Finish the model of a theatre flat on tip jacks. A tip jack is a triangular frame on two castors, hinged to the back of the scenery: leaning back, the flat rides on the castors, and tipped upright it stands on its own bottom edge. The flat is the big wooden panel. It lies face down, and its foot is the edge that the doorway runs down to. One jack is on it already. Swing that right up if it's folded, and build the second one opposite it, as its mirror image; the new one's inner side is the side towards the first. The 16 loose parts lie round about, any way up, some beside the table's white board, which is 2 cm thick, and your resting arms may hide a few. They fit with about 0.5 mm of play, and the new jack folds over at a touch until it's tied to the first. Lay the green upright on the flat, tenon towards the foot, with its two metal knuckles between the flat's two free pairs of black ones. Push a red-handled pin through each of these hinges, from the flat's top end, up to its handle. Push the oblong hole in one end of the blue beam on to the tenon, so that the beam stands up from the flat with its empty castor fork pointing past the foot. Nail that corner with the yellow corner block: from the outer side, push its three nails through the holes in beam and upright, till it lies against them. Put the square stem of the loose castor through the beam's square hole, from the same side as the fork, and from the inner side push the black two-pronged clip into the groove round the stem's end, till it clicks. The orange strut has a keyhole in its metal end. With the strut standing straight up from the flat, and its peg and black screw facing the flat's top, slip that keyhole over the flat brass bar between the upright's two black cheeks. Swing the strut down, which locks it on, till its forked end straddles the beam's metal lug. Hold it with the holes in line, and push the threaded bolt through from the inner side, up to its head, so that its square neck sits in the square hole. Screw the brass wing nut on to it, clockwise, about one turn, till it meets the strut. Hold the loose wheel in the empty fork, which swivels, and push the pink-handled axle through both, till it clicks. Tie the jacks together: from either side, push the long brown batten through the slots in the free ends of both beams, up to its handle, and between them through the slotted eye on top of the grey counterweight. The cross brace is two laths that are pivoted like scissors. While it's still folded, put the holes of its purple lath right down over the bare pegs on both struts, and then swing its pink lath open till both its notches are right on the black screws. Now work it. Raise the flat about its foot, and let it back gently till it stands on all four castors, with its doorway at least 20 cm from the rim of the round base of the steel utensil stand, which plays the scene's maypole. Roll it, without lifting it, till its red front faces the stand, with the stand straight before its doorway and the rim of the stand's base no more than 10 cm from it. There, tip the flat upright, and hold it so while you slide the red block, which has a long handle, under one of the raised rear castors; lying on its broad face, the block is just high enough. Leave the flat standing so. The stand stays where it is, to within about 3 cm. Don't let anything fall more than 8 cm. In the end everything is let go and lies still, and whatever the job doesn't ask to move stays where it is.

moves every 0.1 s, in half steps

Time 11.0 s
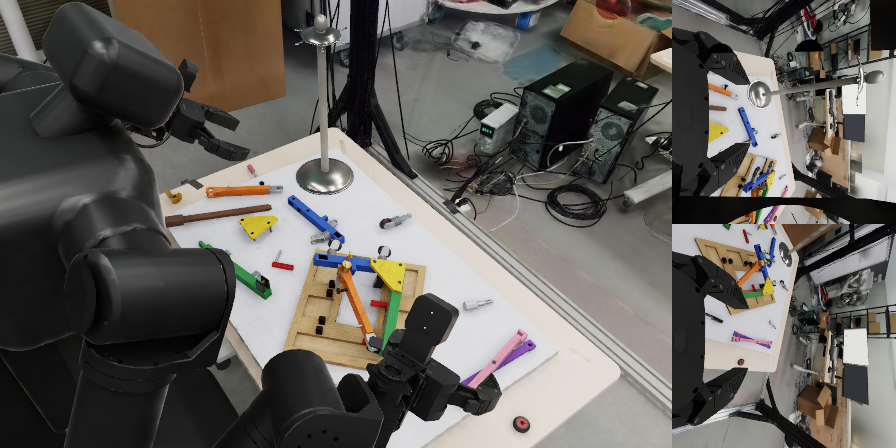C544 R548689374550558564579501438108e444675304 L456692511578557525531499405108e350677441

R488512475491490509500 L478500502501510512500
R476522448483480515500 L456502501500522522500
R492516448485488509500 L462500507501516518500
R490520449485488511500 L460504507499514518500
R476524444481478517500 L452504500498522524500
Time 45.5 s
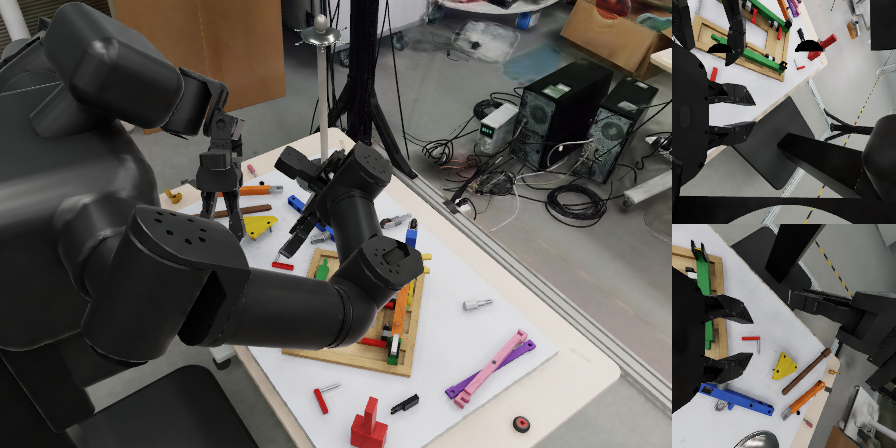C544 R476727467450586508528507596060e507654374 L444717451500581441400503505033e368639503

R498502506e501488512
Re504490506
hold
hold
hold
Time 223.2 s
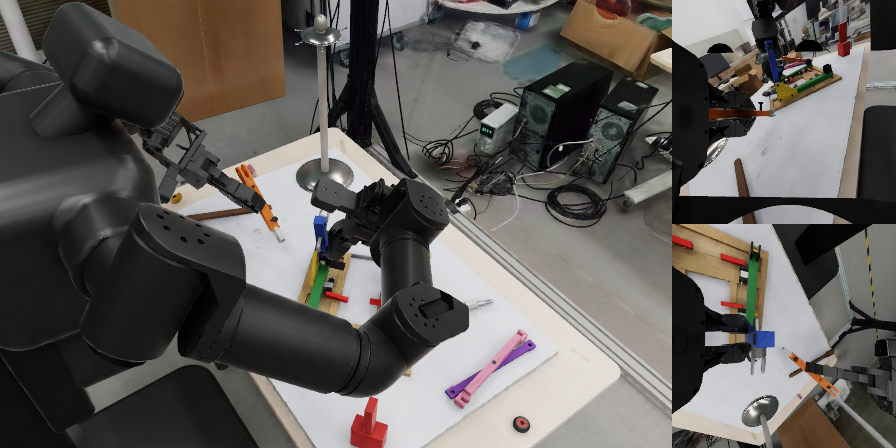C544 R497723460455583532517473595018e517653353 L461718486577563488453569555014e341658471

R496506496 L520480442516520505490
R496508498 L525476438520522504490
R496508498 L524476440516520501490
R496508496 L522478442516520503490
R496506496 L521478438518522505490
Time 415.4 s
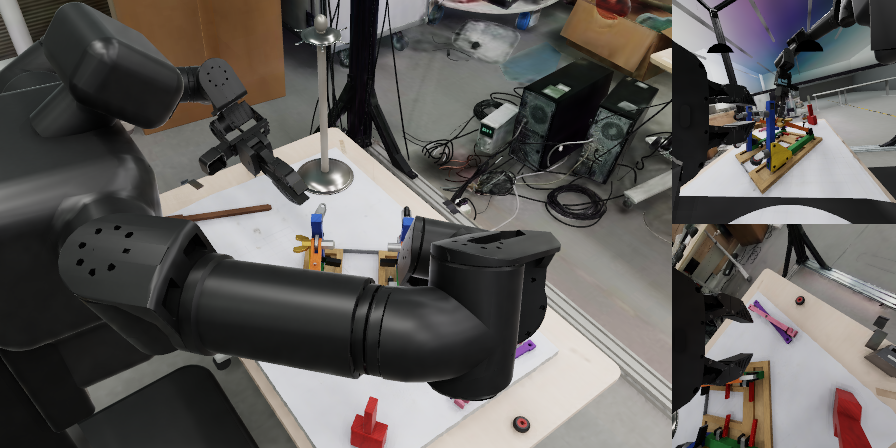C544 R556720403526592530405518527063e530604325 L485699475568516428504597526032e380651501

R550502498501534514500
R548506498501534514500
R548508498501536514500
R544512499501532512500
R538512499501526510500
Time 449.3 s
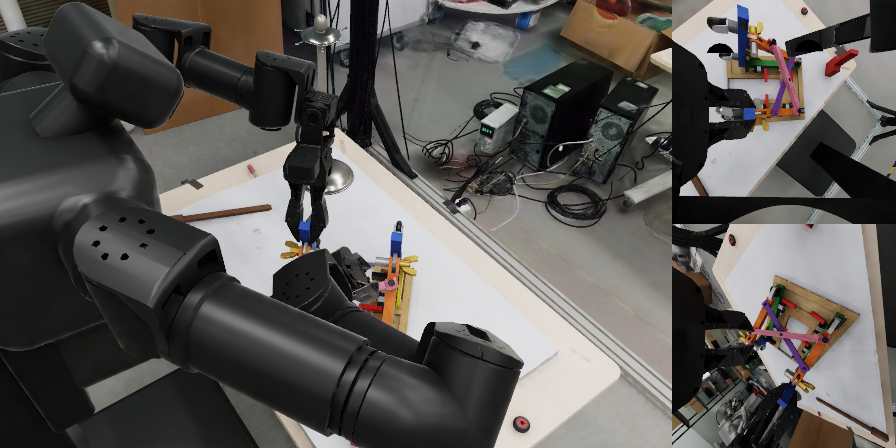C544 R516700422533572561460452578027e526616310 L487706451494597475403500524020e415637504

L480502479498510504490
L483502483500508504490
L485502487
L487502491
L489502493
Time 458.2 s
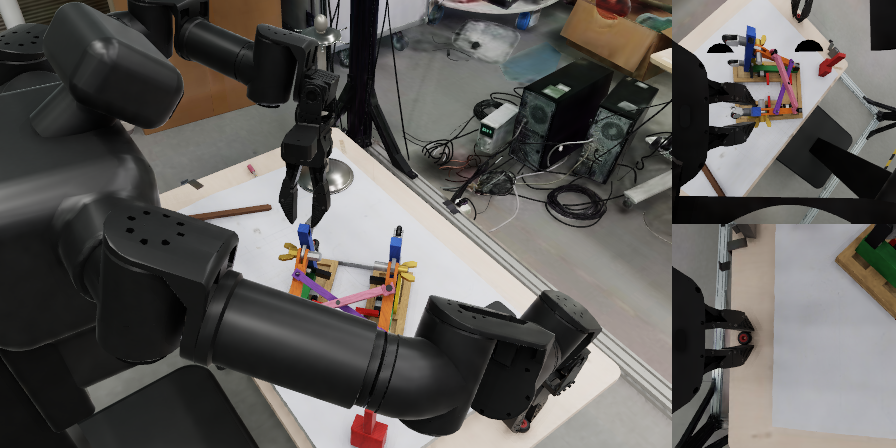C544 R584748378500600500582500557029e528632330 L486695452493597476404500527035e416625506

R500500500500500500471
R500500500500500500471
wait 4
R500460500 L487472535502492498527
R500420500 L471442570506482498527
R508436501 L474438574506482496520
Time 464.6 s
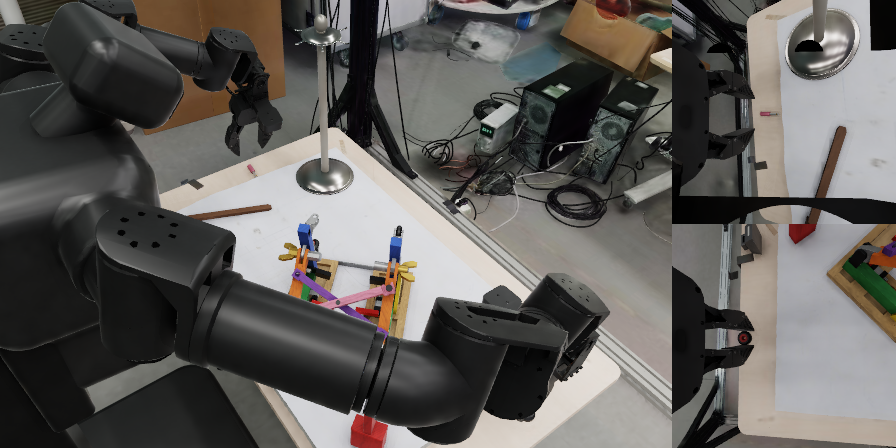C544 R584738378500600500582500557029e529626326 L445732559487597523413500451061e388630509

L498504498
L496502498
L498502498
L498504498
L498504500
L498502498
L498502498
L498504498
L498504498
L498502498
L496526500500500500485
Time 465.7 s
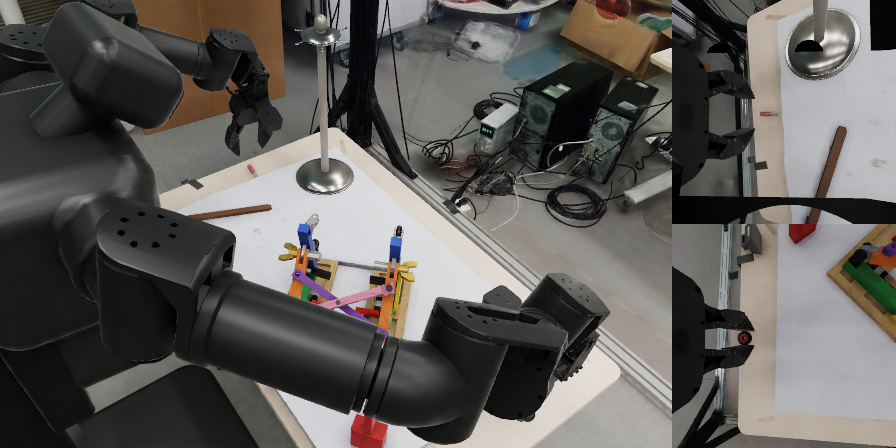C544 R584738378500600500582500557029e529626326 L444732559487597523413500451061e388631509

L494546502498500500485
L490552499498498502488
L492540501500498502495
L494532498
L494526500
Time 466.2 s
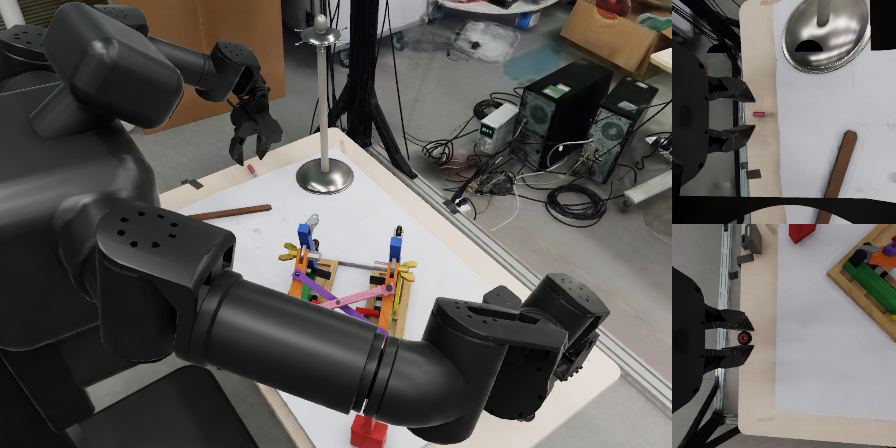C544 R584738378500600500582500557029e529626326 L444742560487597523413500450047e392635508

L494522500
L496518498
L496516496
L496516496
L496518498
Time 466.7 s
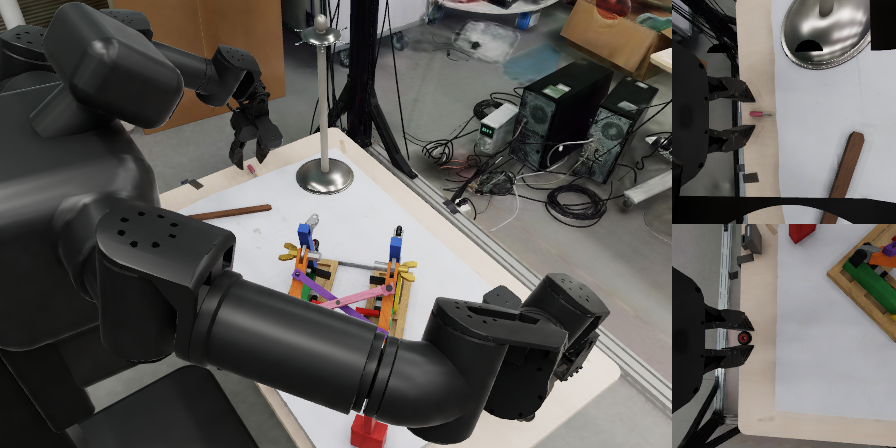C544 R584738378500600500582500557029e529626326 L444745561487597523413500450047e393636508

L498518498
L498514498
L496508496498498500460
L496504496498498500460
L498504498500500500462
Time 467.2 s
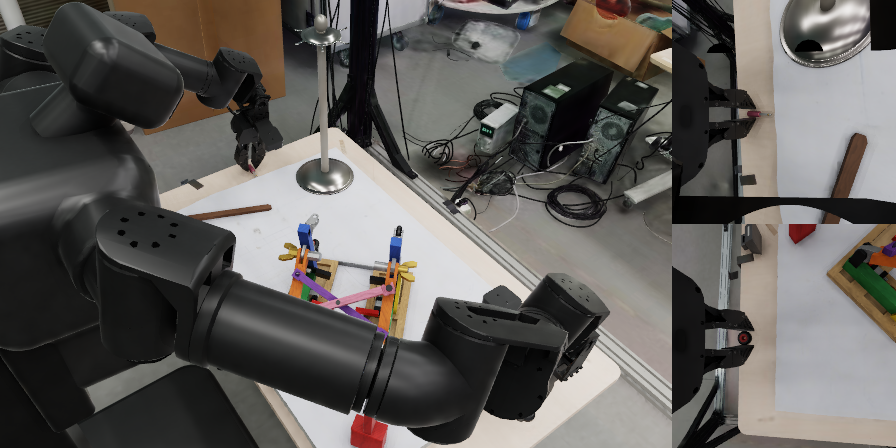C544 R584738378500600500582500557029e529626326 L443747561487597522414500450019e395637507

L498502498500500500481
L498502498500500500490
L498502498500500500490
L498502498500500500490
L498502498
L498504498
L498504498
L498502498
L498502498
L498502498
L498502498
L498502498
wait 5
R485460519502508500490 L501462490498498496490
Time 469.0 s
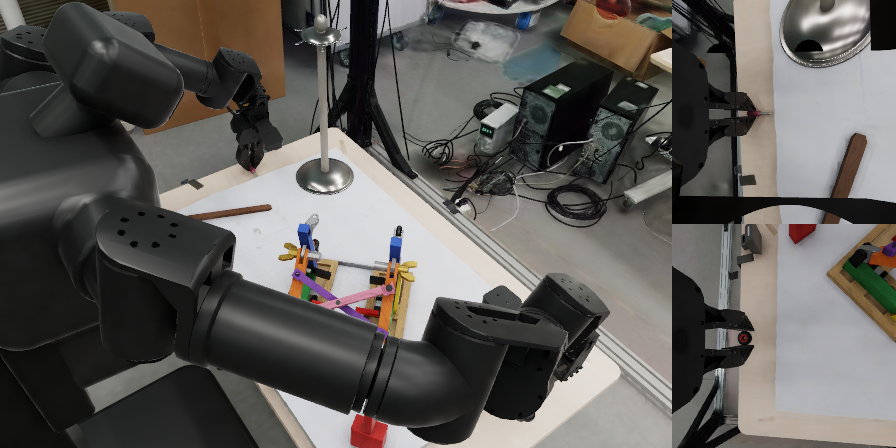C544 R583738378500600500583500555029e529625325 L443746560487597522414500450012e393637508

R469420536502516502490 L506420479495498492490
R468412549506512502490 L526430472493496485490
R476422548506510500490 L537464457490496479490
R475432536504512502490 L528482450488494479490
R486454529504506500490 L514488471493496486490
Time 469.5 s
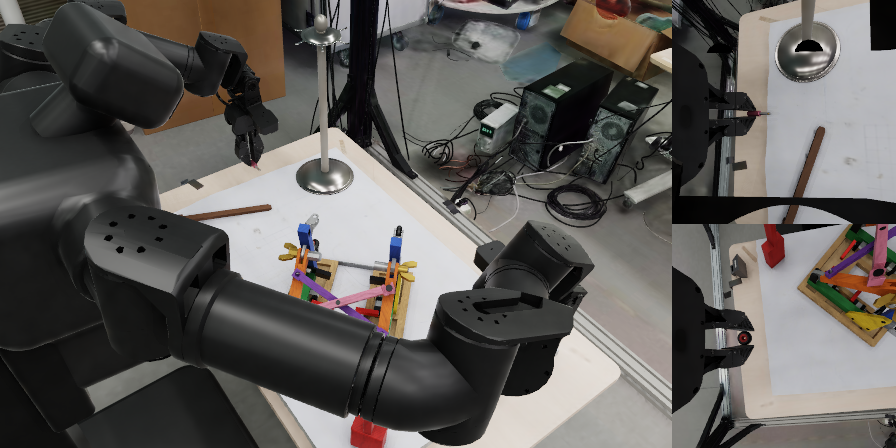C544 R576720386499600501589501545029e529618321 L447736551499599514416507445012e382631509

R488454527504506500490 L516490471493498486490
R478444530504510502490e499494492 L521490458491494481490
R477430540506510500490e500490496 L522486452490492479490
R484458527504506500490 L516490469493496486490
R480460530504508502490 L516490471493498486490
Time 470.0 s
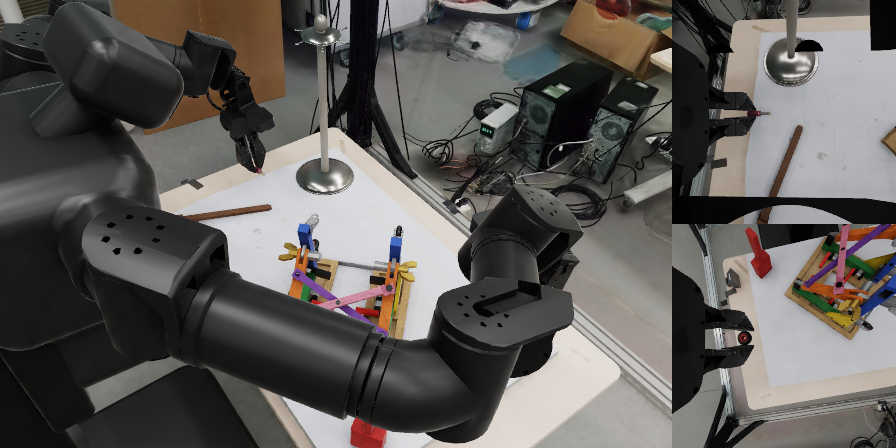C544 R571709391498600503593501537029e530615321 L451734542513599507421515441012e375629508

R471450536504514502490 L521488460491496481490
R468438553506514500490 L520486452489494481490
R481460536504508500490 L514490469493496488490
R477468540506510500490 L516490471495496486490
R463468545506518502490 L521488460491494481490
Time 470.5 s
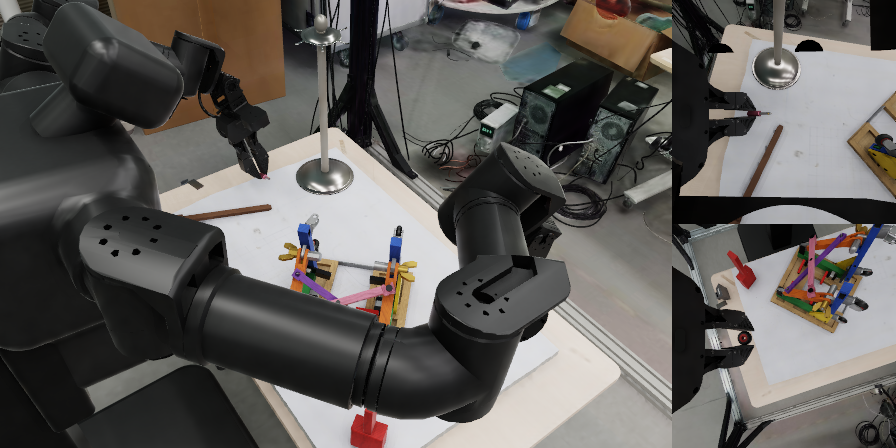C544 R565699399498600506597500524029e530614325 L455731532528596500426521436012e369627507

R453462562506516502490 L520488450489494481490
R469476540504508502490 L514492471493498488490
R467480541504510502490 L516490469493498486490
R461480545504520502490 L521486460491494481490
R449472564506518504490 L518486450488494479490
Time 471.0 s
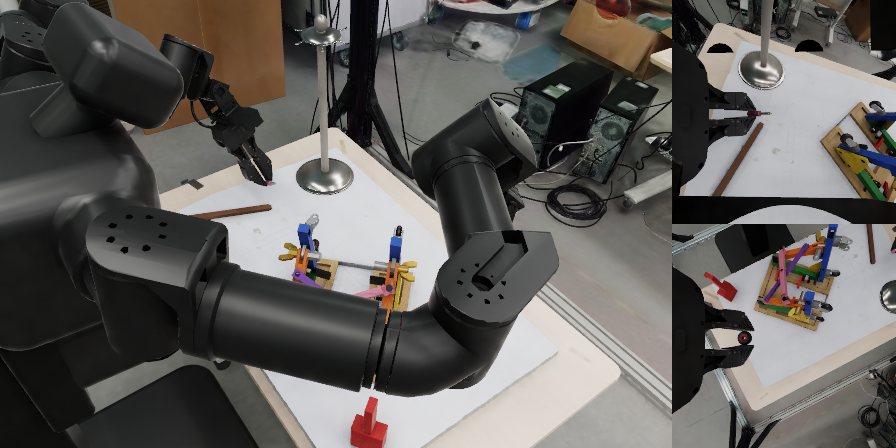C544 R555693409499600509600500510029e532615333 L460729522542590494433527431012e364625506

R465482543506510504490 L512492469493496488490
R467482543506512504490 L510494469493496488490
R461478545504520504490 L521488460491494481490
R456464559504524502490e500454554 L518490450489494481490
R471474542504518502490e499464536 L510494469493498488490
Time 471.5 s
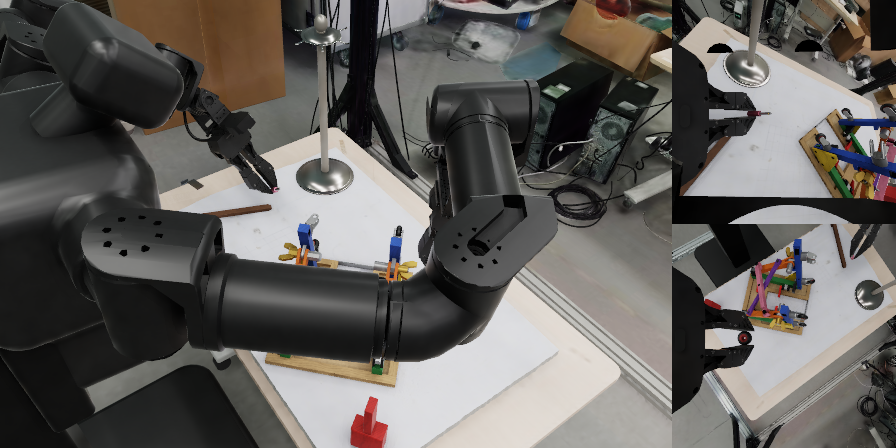C544 R546689420498599513600502497029e532612343 L464727512555583489440530426012e360624504

R469474544504518502490e499476534 L510494467493498488490
R465476547502522502490 L517490461491494483490
R456476553504522502490 L518490448489494481490
R476488530502514502490 L510494469493496488490
R476488528500512502490e495464514 L512494469491496489490
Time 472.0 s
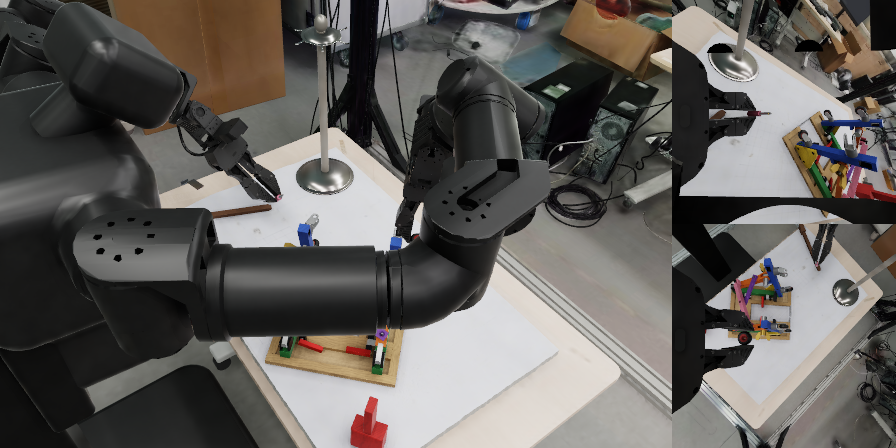C544 R537683431499599517598505481029e531607350 L467725503566574486448532421012e359624504

R465482543502520502490e493458519 L519488460491494481490
R460476549504520500490 L518490448488496479490
R474488526502512500490 L509496465491498489490
R470492528500512500490 L512494469491496489490
R459488545502518502490 L521488460491494483490
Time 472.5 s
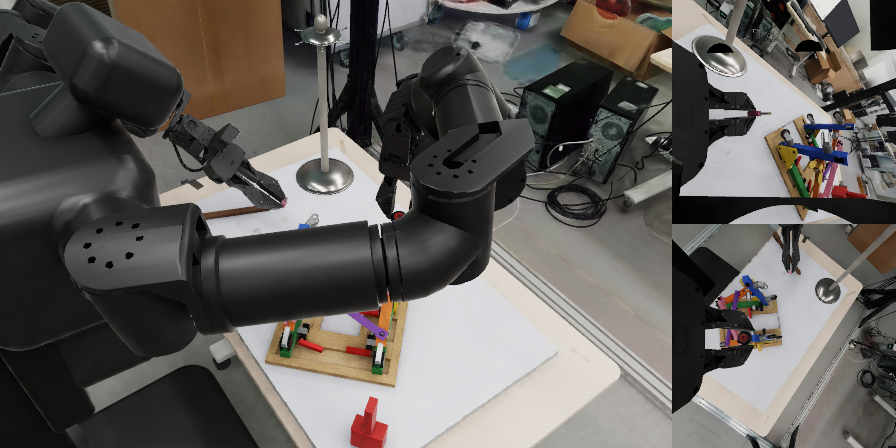C544 R529679441501598520593506465029e530601354 L471722494577562484457533416012e359626503

R448486554504520502490 L520490446489494481490
R470494530502512500490 L511494465491496489490
R468512529502510502490 L509496465491498489490
R463524541502518502490 L519488460491494481490
R447534546502520504490 L518492448488494479490e508538493
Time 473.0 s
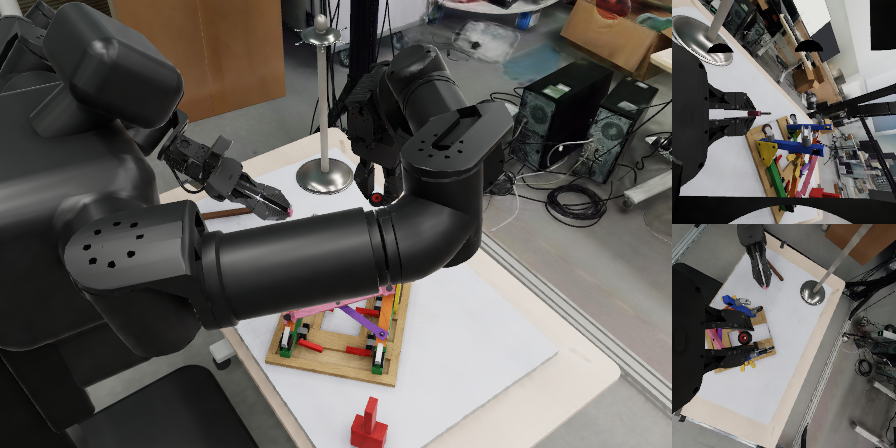C544 R520679452504597523586508450029e529601360 L476719482586547483466532412012e361630503

R464524527500510502490 L510498469493498488490e502526494
R468532523500508502490 L512496473493496488490
R466544533502516502490e496546524 L520488466491494483490
R455556536502516504490e492556531 L520490448489494481490
R464534525502508506490 L510498471493496488490
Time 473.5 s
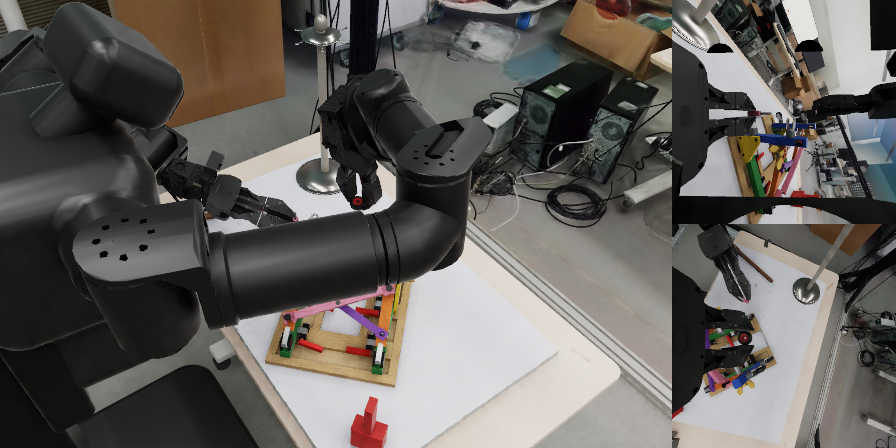C544 R512689459505597524580510440029e527609366 L479717473593534484474529408012e364638502

R468526525502508504490 L516500475493498490490
R470530530504512502490 L524498478495496488490
R464534527502508502490 L524496470495498488490
R469530518500506502490 L519500481495498492490
R481522511 L513500489498498494490
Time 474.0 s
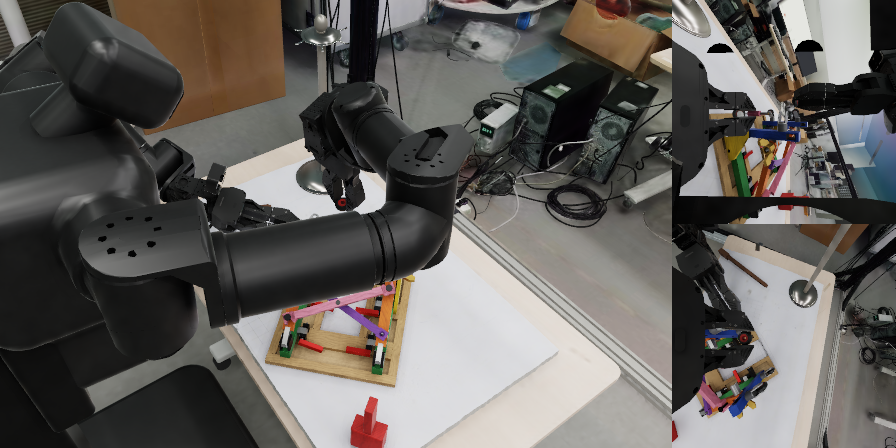C544 R506694465506596526575512435029e525614371 L484716467595526485478526406012e367645501

R484518501500502500490 L516502495
R484514497e498524498 L520504498
R479516494e498524498 L522502500
R480508500 L520500502
R486504501 L518498503
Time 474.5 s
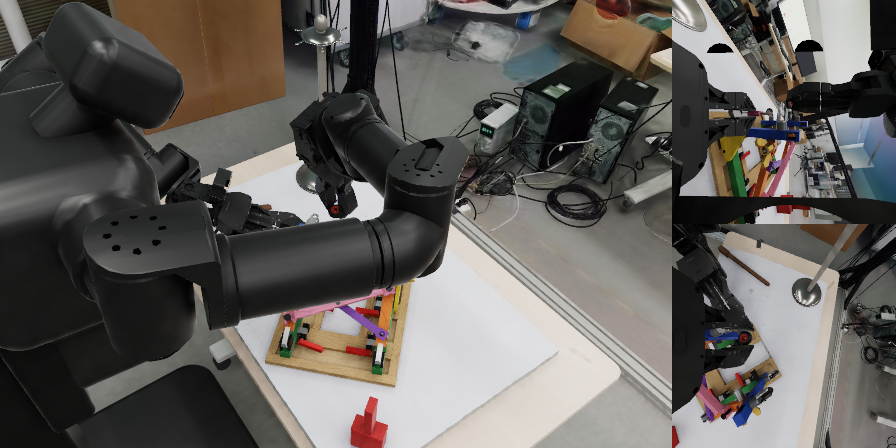C544 R502698465507597525574512434029e524618371 L487718465596525485478526406012e370648500

R486504501 L516498503
R486504501 L518498503e502510494
R486504501 L518500503e502512494
R490502501 L510500503
R492502501 L504500504
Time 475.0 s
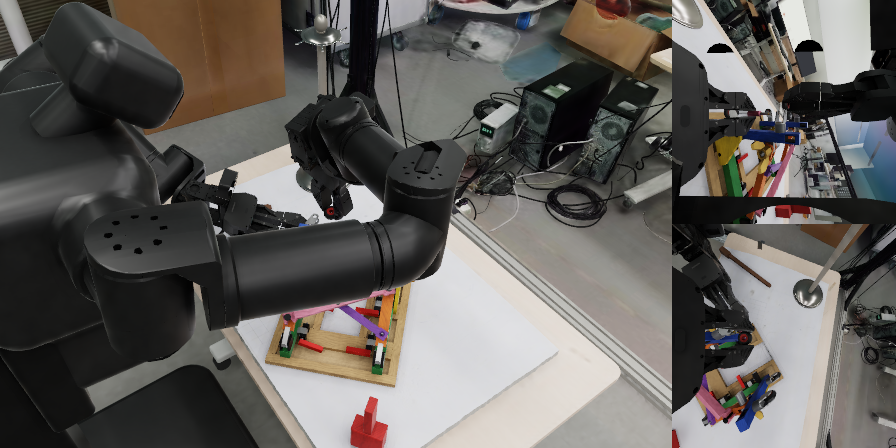C544 R500699464507597525574512434029e524619371 L490718465596524485479526406012e370649499

R496500502 L502500502
R496500502 L502500502
R496500502
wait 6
R496500498500502504490 L502496500
R489502493 L502494500500500502490
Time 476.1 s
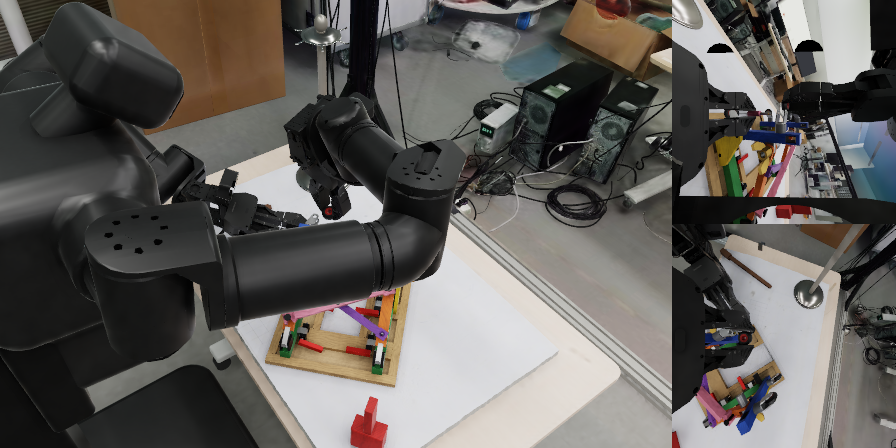C544 R499700464506597525574513434029e524620371 L490718465596525485479526406012e371649499

R487504493 L502492500
R485502493500500502490 L502490502
R486502495 L502492502500500502490
R488502495 L502492502
R488502495 L504490500500498502490
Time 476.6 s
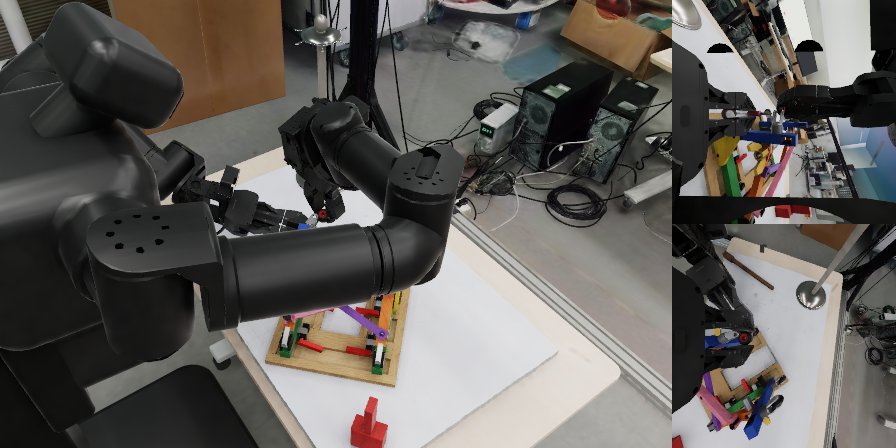C544 R496700463505597525573514433029e524621371 L490716465595526485478526406012e370648500

R486502495 L502492500
R486502495 L502492502
R486502495 L502498504
R490502497
R488502495
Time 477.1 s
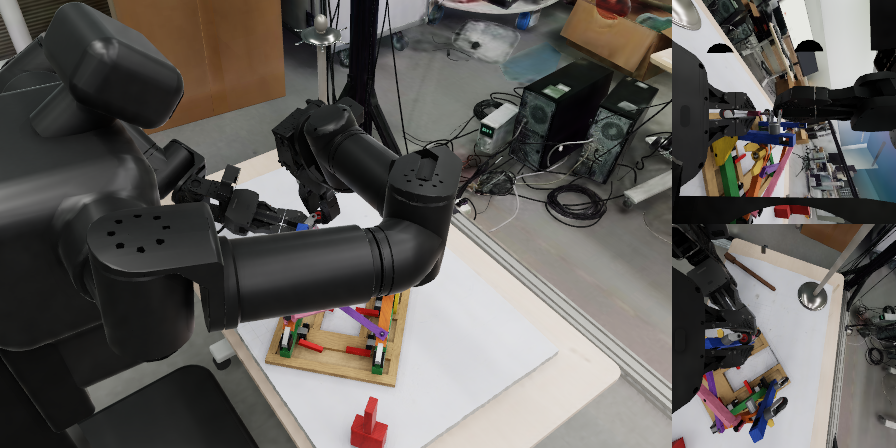C544 R494700463505597525573514433029e524621371 L491716465595527485478526406012e370647500

R486502495
R488502495
R496502498
hold
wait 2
R498502498500498502490 L498496500500500502490
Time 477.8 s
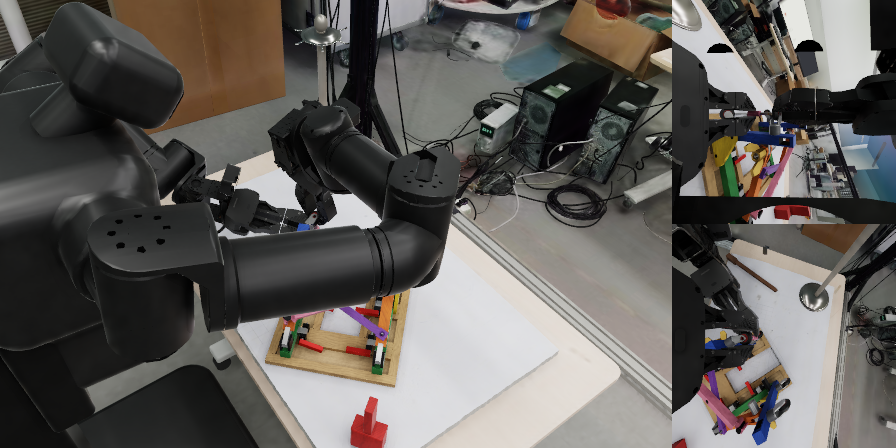C544 R492700462504597526573514434029e524622371 L491716465595527486479526406012e370647500

R496502496500496504490 L496494498500500504490
R500502496 L496496498
hold
L498498500
L498496498
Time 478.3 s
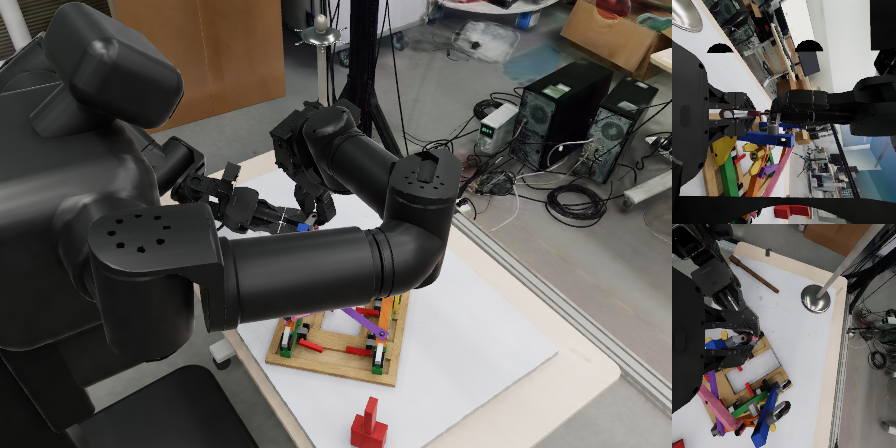C544 R492701462503597526574515435029e524622370 L490715465595528486478526406012e369646501

L500496498
L500496498
hold
hold
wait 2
L500496500
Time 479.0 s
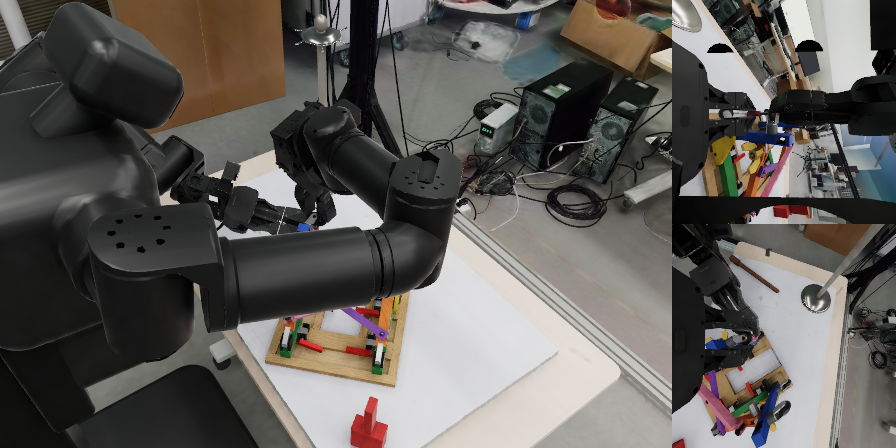C544 R492701462503597526574515435029e524622370 L490714465595529486478526406012e369645501

L500492500
L500490498
L500490498
L502490498
L502490498
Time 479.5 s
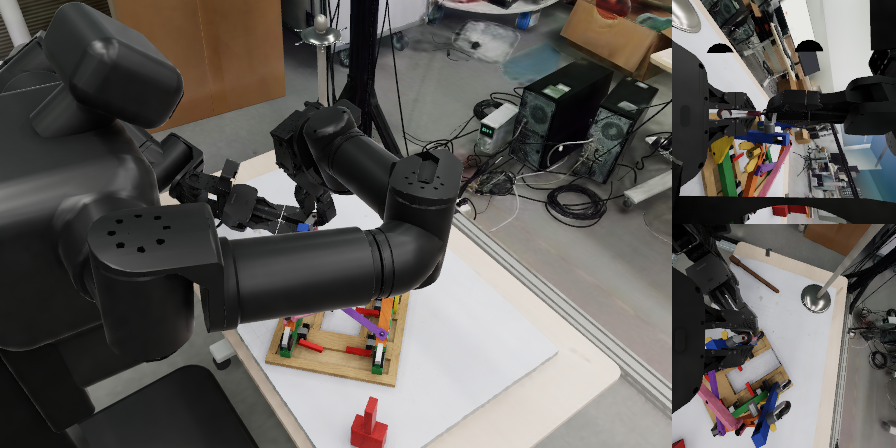C544 R492701462503597526574515435029e524622370 L490713464595529486478526406012e368644501

L502490498
L502490498
L502488498
L502488498
L502488498
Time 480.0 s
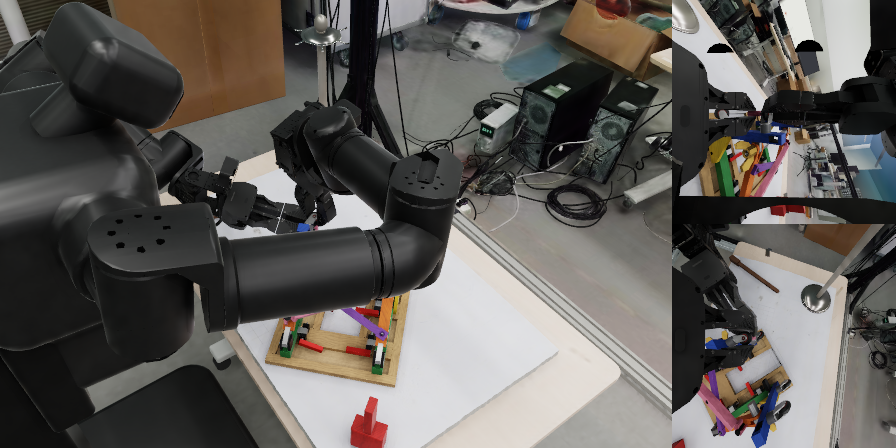C544 R492701462503597526574515435029e524622370 L490711464595529486478526406012e367643501

L502488498
L500488498
L500488498
L500490498
L502490498
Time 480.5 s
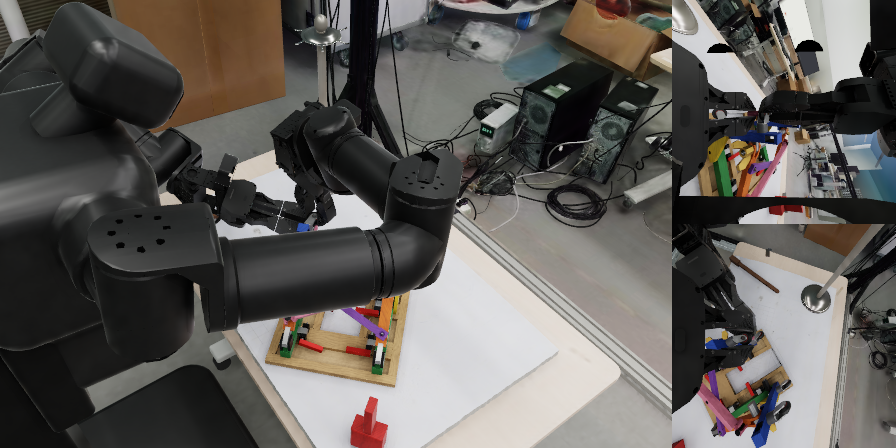C544 R492701462502597526574516435029e524622370 L490709463595529486478526406012e367642502

L502490498
L502490498
L504490498
L504490498
L504490498
L504490498
L504490498
L504492498
L504492498
L502492500
L502492500
L504492498
L504492498
L504490498
L504488498
L504486496
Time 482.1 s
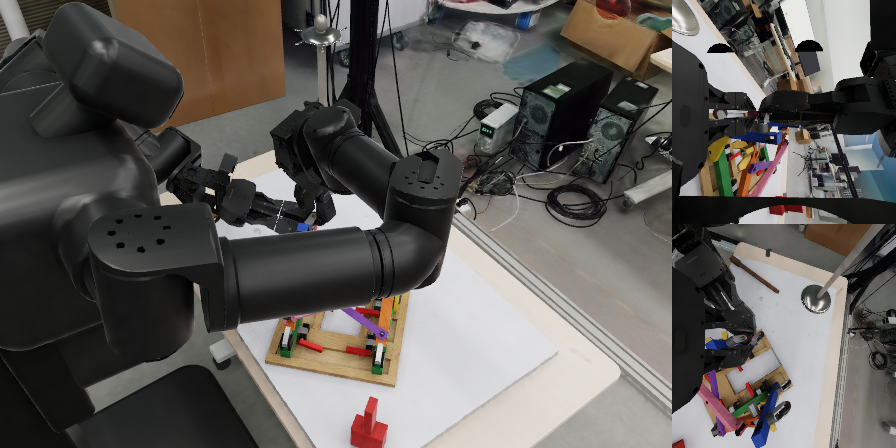C544 R492701462502597526574516435029e524622370 L490709463594530486478526406012e366641502

L504484496
L504484496
L504484496
L506490498
L506494498
